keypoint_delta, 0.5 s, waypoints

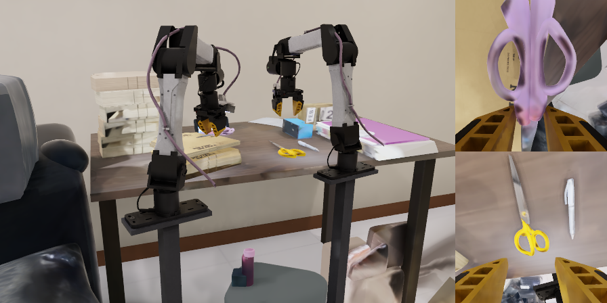R 224 285 1488, 0 100 -1, 99 0 16, 52. L -51 303 1257, 8 99 11, 80 0 -60, 28. Camera 433, 0 28 96, 100 1 0

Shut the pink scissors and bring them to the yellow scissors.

R500500500495500499504500501 L567504507484500517533500488
